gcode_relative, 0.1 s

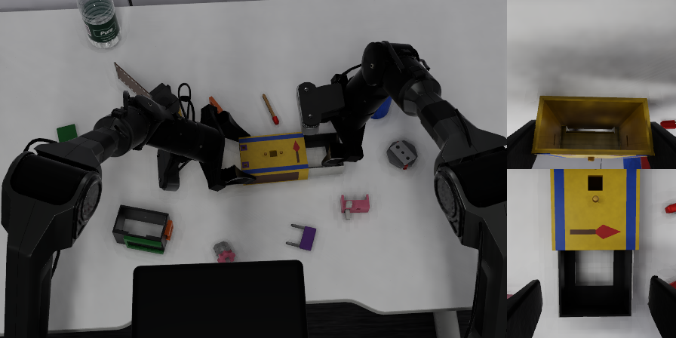R 389 -128 72, -1 33 -94, 100 5 1, 75. L 383 4 29, 5 -71 -71, 100 7 0, 72. Camera -193 17 1144, 45 -2 -89, -5 -100 0

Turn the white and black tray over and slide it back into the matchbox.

T1 G91 G1 X0.1 Y-6.9 Z2.2 A0.1 B0.4 C-3.6 S46.5
T2 G91 G1 X0.0 Y0.0 Z0.0 A0.0 B0.0 C0.0 S59.6
